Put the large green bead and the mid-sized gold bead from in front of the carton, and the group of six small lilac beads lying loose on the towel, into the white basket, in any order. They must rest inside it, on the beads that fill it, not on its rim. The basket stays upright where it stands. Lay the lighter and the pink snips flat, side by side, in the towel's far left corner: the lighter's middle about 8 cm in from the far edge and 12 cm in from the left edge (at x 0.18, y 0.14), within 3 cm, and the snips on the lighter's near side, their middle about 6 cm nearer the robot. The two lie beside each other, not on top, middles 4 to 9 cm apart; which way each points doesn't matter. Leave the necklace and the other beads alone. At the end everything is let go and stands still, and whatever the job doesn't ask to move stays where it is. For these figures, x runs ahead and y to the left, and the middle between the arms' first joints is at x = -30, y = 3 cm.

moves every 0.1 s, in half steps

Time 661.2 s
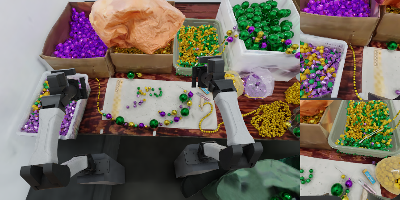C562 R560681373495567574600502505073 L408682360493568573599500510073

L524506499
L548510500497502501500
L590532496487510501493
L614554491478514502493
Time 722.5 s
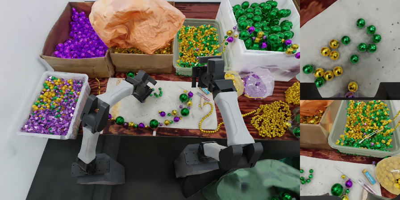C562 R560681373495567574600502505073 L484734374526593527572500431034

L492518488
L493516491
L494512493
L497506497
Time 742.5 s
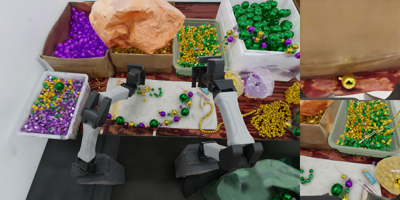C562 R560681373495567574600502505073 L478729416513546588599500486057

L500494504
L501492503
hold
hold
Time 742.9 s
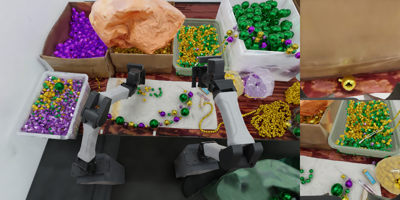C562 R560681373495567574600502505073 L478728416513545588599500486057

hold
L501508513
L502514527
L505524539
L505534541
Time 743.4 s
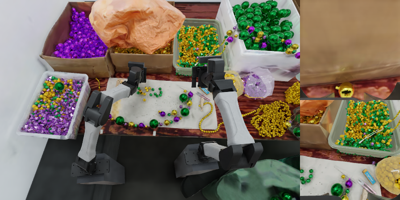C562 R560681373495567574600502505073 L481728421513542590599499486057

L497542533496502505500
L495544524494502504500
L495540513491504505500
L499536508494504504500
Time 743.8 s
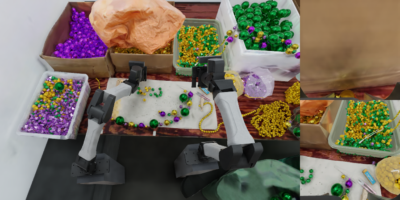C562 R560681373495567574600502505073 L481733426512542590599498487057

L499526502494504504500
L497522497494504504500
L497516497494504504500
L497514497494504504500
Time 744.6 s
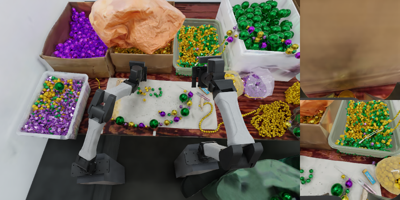C562 R560681373495567574600502505073 L481734426513544589599499486057

L497512497
L498506499
L500498500
hold
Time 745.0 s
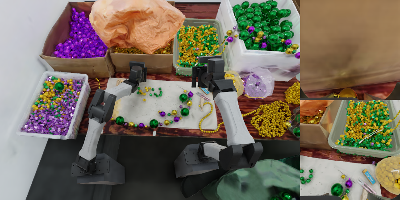C562 R560681373495567574600502505073 L480736426513545588599500485057

L500498500500500500460
L500498500500500500460
L500500500502500501460
L500498500502500501469
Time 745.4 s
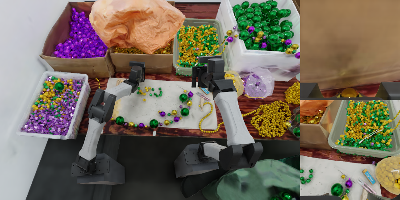C562 R560681373495567574600502505073 L480736426513545588599500485031

L500500500502500501470
L500498500501500498470
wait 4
L500476500
L501454498
L488412482
L474370468
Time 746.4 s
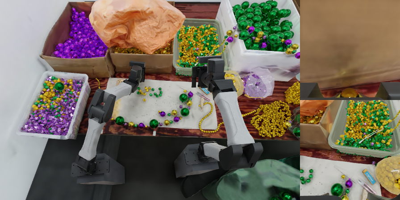C562 R560681373495567574600502505073 L480734425513547587599501485031

L442338446
L418320436508500497490
L394338428503498497490
L378370424496496500490
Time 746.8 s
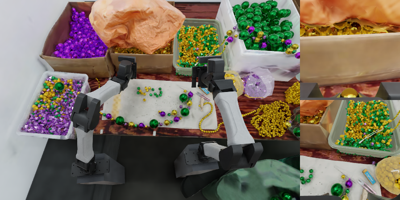C562 R560681373495567574600502505073 L466710416512545589599499487031

L371408419486496503490
L365436412477496503490
L363454407471496503490
L361460406468496504490
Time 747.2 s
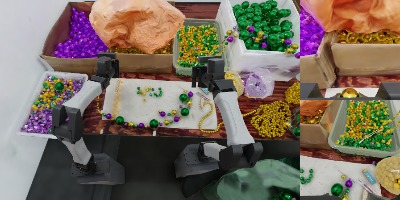C562 R560681373495567574600502505073 L443697407506551586600498494031

L360466403466494503490
L361470401464496503490
L359478401462496502490
L360476403463496500490
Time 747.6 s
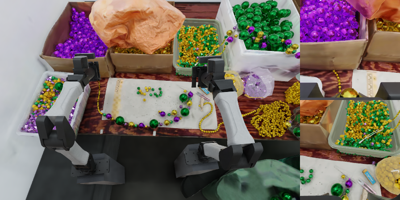C562 R560681373495567574600502505073 L417695395499565576600498503031

L363472408466498499490
L365468412470498500490
L369474413472500499490
L370486416472502499490
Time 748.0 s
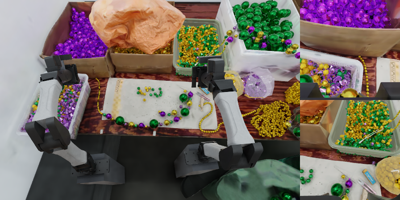C562 R560681373495567574600502505073 L390691384493575566599499511031

L371510420472504499490
L370532427472504499490
L385558433477508497490
L396568442484510498490
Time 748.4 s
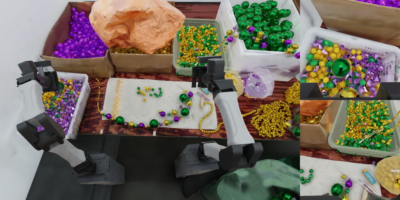C562 R560681373495567574600502505073 L366696374491582557599500516031

L431568463492512499490
L457572478496512498490
L486562492500512500490
L500544506502512501490
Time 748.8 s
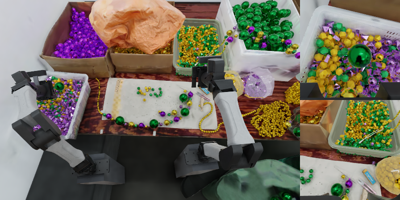C562 R560681373495567574600502505073 L358708368494585553599498514031

L500518511506508502490
L498502514507506503490
L502498512506504502521
L504500506504504502521
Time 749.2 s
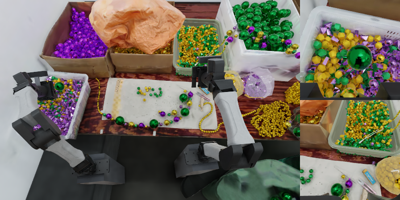C562 R560681373495567574600502505073 L357709369494584555599499512040

L505502504502504501520
L506502502
L506500502
hold
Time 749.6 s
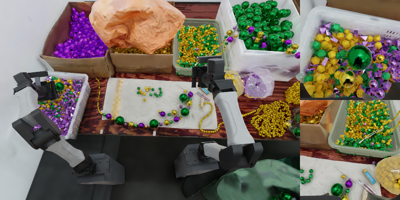C562 R560681373495567574600502505073 L358709369495583555599499511051

hold
hold
hold
hold
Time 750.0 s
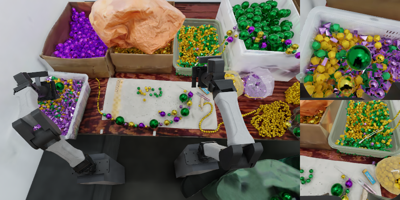C562 R560681373495567574600502505073 L358709369495583555599499511051

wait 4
R518516508496494498500 L501476498
R537534515493488497500 L501454498
R557572524479464489483 L501416492
R564604529466440482483 L499380491
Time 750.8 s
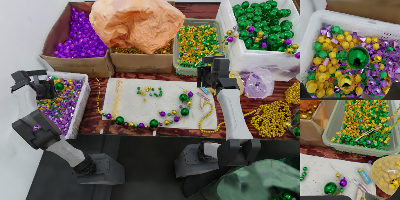C562 R568687375494572569600500509056 L358703369495583555599499511051

R554620527457418478473 L501374481
R544614520453404476488 L509388467
R534602518457398478485 L516426457493500495500
R532600516459396479506 L515448454490498494500
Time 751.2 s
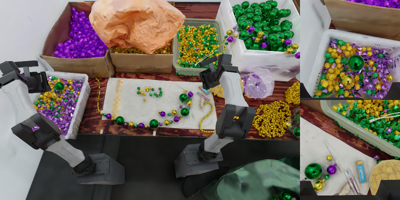C562 R577707380479589542588498548035 L358688369494582558600501510051

R525604508464412483500 L512468462492498494500
R518606503469428485500 L507476473
R510582498482454492500 L503484482
R503556503493472495500 L502484486
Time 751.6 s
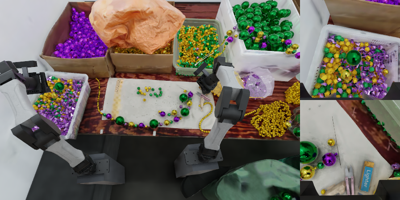C562 R580723380474595518568504573034 L359686366496584555600499510051

R502526510502484496500 L500482489
R501514509503490497500 L497482492
R502514505 L498482495
R502514501 L497486497
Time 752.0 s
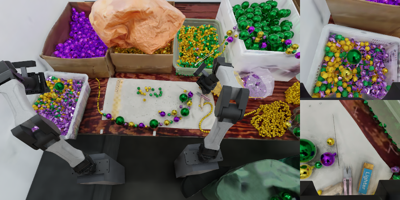C562 R580724381474595519565503576034 L358685365495584555599499511051

R502514501 L501492498
R503514499 L501494498
R503512499 L501496498
R501510498 L500496500
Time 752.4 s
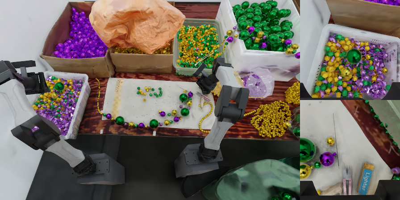C562 R580725381474595519564502577034 L359684365495584555599499511051

R501506498 L500496500
hold
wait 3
R491508505
R482518508
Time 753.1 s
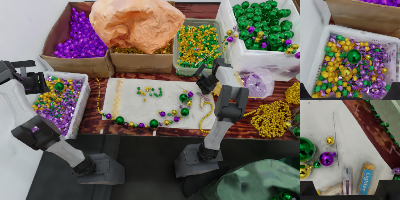C562 R580726382475595518564502577034 L359684365495583555599499511051

R476528510
R475532509
R482528508
R490524509
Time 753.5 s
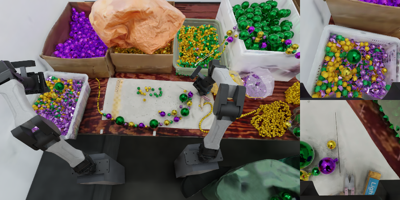C562 R577731382474595517562503578034 L359684365495583555599499511051

R495518507
R498514506
R496514505
R497514503
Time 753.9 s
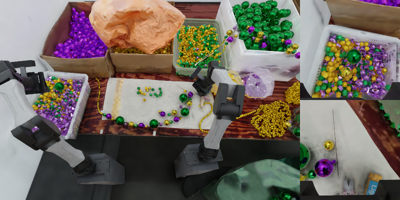C562 R577734383475595518563502578034 L359684365495583555599499511051

R495516502
R496516500
R496516500
R496518500
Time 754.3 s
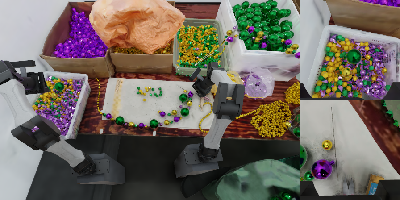C562 R577736383475595518563502578034 L359684365495583555599499511051

R496516500
R495514502
R496514500
R496514500
R496514500
R496514500
R496514500
R496514500
R496514500
R496514500
R497502501
R500492500
R497492501
R496494500
R496496500499502502466
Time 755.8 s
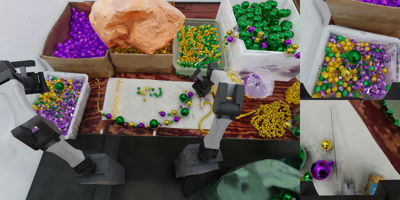C562 R577737383475595518563502577027 L359684365495583555599499511051

R496496500499502502466
R494496498497502503479
R494496498497502503485
R494496498497502503485
R494496498497502503485
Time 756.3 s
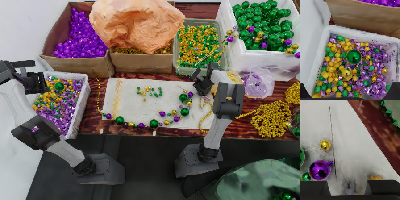C562 R577737383475595518563502577015 L359684365495583555599499511051

R494496498
R494496500
R496496500
R495496502
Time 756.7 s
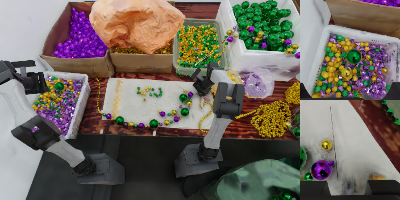C562 R577736382474595516564504577015 L359684365495583555599499511051

R498496504
R500496506
R500496506
R502498505
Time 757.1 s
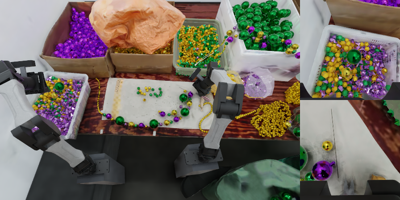C562 R577736383474595517564504577015 L359684365495583555599499511051

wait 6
R501476503
R501452503
R478414500
R455382494
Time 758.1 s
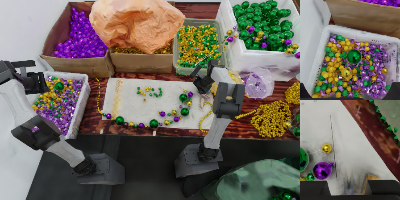C562 R576731385474595518564503577015 L359684365495583555599499511051

R405374483503498503490
R367378475504496506490
R341404467503498508490
R334428468500500511490
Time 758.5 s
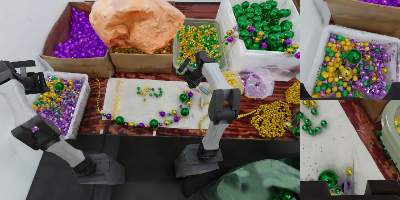C562 R553714385470593521558501581015 L359684365495583555599499511051

R334450472499502513490
R338458478504504512490
R337466487507506514490
R334472494509506515490
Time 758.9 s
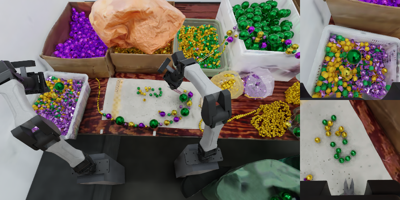C562 R525709380463591519553504585015 L359684365495583555599499511051

R331480506513506516490
R330492514514506514490
R331510517510506513490
R331518517509506510490
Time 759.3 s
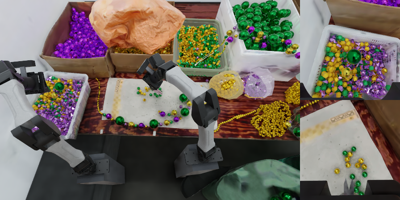C562 R495708379455587522549504587015 L359684365495583555599499511051

R334526520509508510490
R336530521509508510490
R351540521506510507490
R363548521506510502490
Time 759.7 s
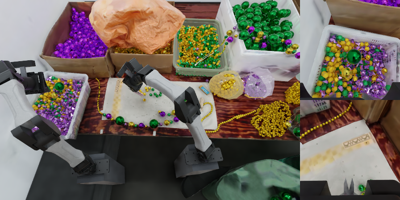C562 R467714381450583524548503588015 L359684365495583555599499511051

R394560521503510499490
R417568518502510496490
R454574511498510495490
R476574510499510493490
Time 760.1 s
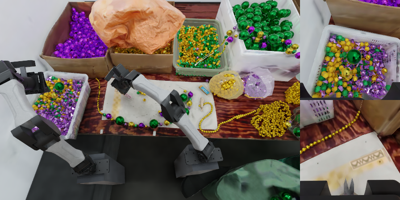C562 R451725382449583525548503588015 L359684365495583555599499511051

R495562507499508493490
R495546511502506496490
R499526513503506499490
R502516512503506499490
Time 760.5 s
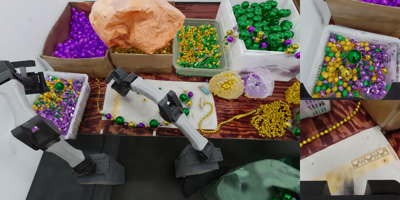C562 R450730383451583525550503587015 L359684365495583555599499511051

R503516508
R507518505
R507518505502504496525
R508518506502504496525
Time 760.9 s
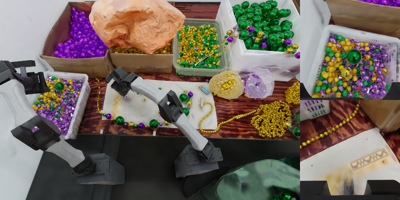C562 R450730384450583526550503586026 L359684365495583555599499511051

R507518503499504497524
R509514499
R504508500
R503506497
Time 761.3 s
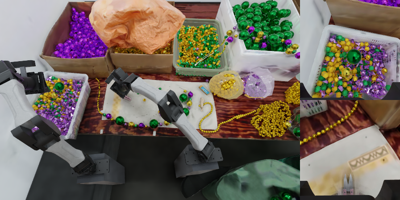C562 R451732384452583527551502586040 L359684365495583555599499511051

hold
hold
hold
R497494501
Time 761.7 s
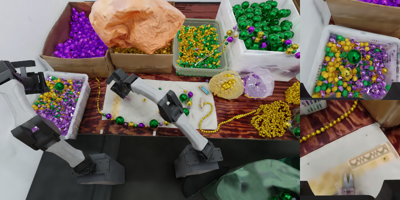C562 R451733383452584526552502586040 L359684365495583555599499511051

R497494501
R497494501
R497494501
R497494501
R497494501
R499494502
R499494502
R499496502
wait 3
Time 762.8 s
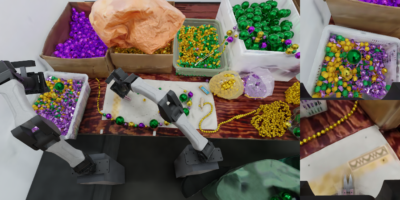C562 R451732384452583527552502586040 L359684365495583555599499511051

R503502497
R503502497
R503504497
R503504497
R503504497
R502504496
R503502497
R503502499
R503504499
R502502496
R501502498
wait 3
R503478499
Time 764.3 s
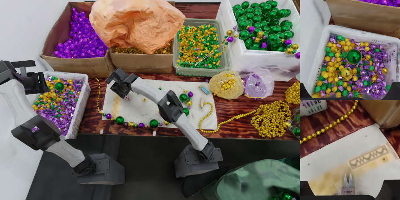C562 R451732383452584526552502586040 L359684365495583555599499511051

R505456498
R508428497
R506400500
R544382499505500504500
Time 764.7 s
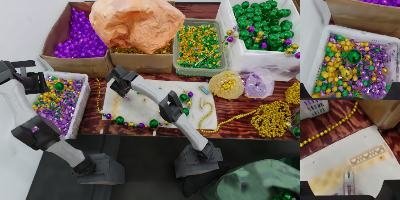C562 R452727382453585525552503586040 L359684365495583555599499511051

R586382492
R641394489503504499500
R664392501506508500500
R668402511512512503500
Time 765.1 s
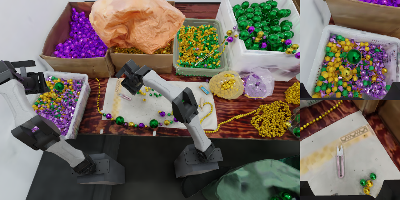C562 R475714379459588525557503582040 L359684365495583555599499511051

R661418519516512504500
R657440517514512502500
R658454520513512499500
R659464523513514499500
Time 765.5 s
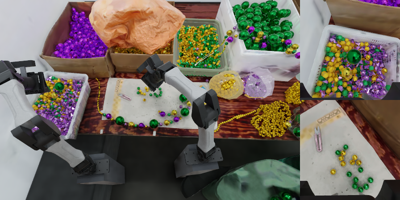C562 R504707380465589531566500575040 L359684365495583555599499511051

R663468524514514497500
R663472524514514497500
R662476526515512495500
R662486526515512495500
